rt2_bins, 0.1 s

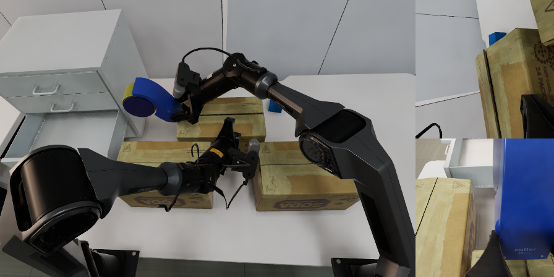R 403 149 207, -1 80 -60, 100 0 -2, 58. L 331 -18 167, 78 -40 -49, -47 14 -87, 0. Camera -11 9 705, 53 8 -84, 3 -100 -8

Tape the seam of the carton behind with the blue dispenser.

0 128 128 128 128 128 128 211 128 128 128 128 128 128 255
